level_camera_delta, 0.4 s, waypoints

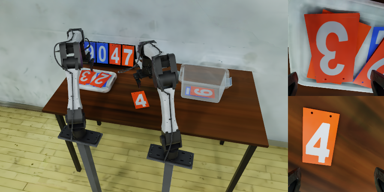R 13 826 1002, -1 100 7, 92 -2 40, 96. L -381 862 1185, 0 100 -1, 100 0 -4, 96. Camera 943, 0 68 74, 100 0 0

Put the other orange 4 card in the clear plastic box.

R474545492492515499501 L500500500500500500501
